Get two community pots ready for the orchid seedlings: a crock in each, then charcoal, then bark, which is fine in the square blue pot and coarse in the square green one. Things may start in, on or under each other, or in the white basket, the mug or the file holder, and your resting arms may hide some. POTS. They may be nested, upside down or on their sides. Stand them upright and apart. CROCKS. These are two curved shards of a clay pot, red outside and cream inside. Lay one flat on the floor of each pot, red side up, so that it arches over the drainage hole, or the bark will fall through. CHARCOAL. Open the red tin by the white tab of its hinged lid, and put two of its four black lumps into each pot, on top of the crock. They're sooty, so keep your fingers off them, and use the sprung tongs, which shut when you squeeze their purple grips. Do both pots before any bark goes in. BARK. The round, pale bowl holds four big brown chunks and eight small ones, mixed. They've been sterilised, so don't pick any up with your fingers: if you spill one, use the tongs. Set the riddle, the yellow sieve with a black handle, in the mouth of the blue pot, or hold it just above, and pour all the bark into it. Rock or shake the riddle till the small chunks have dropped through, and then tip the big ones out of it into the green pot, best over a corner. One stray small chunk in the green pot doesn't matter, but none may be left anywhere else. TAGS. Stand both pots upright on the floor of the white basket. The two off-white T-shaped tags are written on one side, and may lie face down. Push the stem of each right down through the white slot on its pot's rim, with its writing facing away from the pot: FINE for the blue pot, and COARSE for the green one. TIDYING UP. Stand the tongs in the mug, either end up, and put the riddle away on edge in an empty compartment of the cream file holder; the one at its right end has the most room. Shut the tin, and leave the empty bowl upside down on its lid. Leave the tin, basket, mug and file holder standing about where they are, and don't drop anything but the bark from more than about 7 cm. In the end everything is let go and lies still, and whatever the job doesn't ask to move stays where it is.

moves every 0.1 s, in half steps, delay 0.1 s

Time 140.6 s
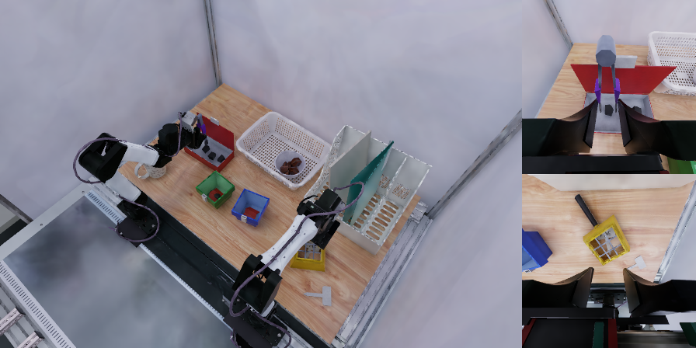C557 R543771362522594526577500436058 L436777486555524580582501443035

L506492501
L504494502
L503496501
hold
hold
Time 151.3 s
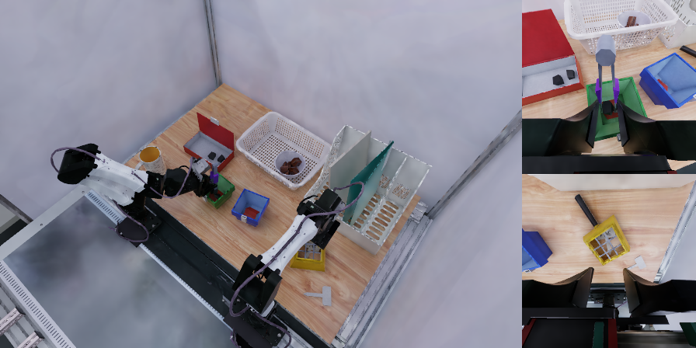C557 R543771362522594526577500436058 L452785430576535555559501419031

hold
L500500500500500500490
L502500499498502501489
L500500500498502501492
hold
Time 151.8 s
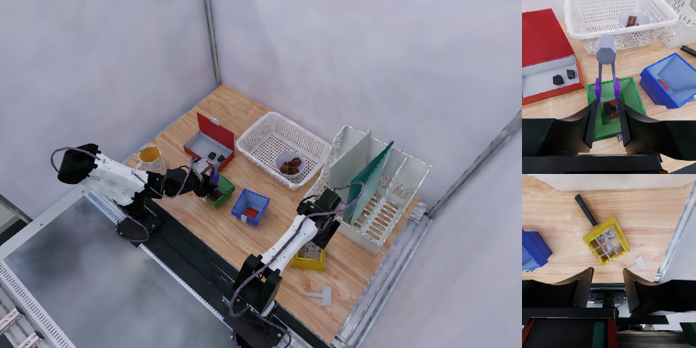C557 R543771362522594526577500436058 L452785430575535556559501419036

hold
hold
L503478498
L504454499
L507426503
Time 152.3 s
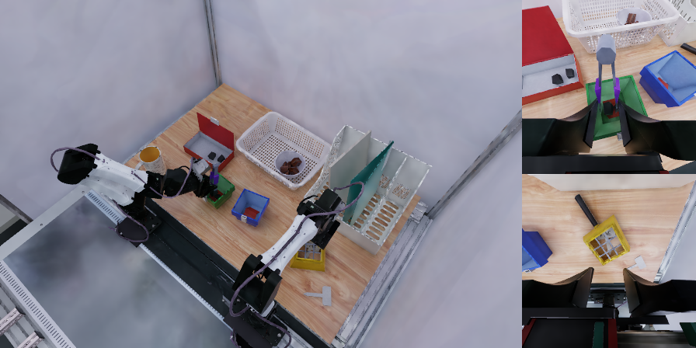C557 R543771362522594526577500436058 L452785429575536555558501419036

L511402505
L508388509502498499500
L502388511502496503500
L490402543503484505500
L479414572505474504500
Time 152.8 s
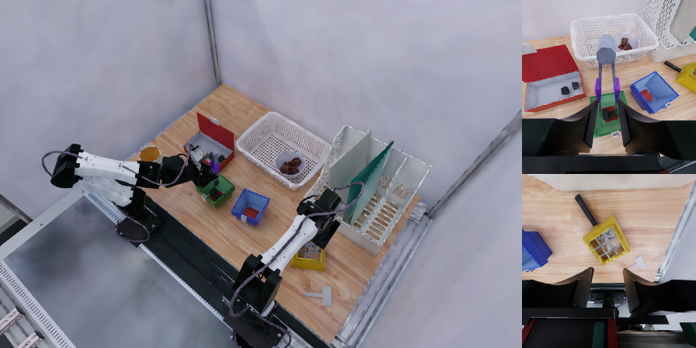C557 R543771362522594526577500436058 L455765430577532555558498419036

L470450598508468504500
L469472601508470504500
L475486592509476503500
L485490588509480499500
L492486588511482495500
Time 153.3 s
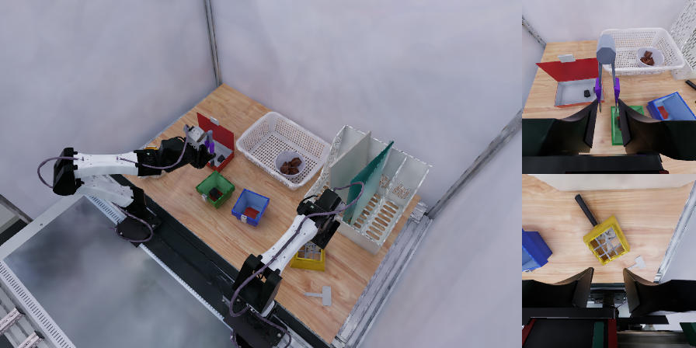C557 R543771362522594526577500436058 L449758447563533570574501433036

L496482587512482489500
L496492587514482488500
L496498587514482488500
L495508585514482488500
L494530577513484491500
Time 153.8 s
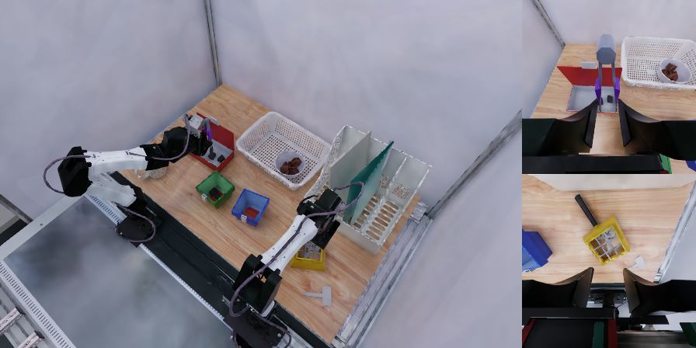C557 R543771362522594526577500436058 L446760464552530580584501445036

L495538564513484491500
L496536551513486491500
L498522543513490491500
L498510533515492490500
L497508524513494491500
